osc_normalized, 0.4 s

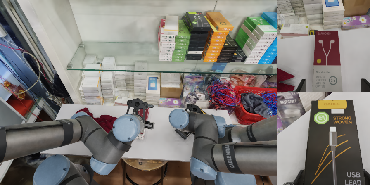R 294 -251 23, 36 -38 -85, -72 -69 0, 88. L 251 19 131, 54 -9 -83, -16 -99 0, 88. Camera -119 -6 773, 66 4 -75, 4 -100 -2

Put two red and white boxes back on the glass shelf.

[0.000, 0.000, 0.000, 0.000, 0.000, 0.000, -1.00, -0.013, 0.019, -0.064, 0.000, 0.000, 0.000, -1.00]
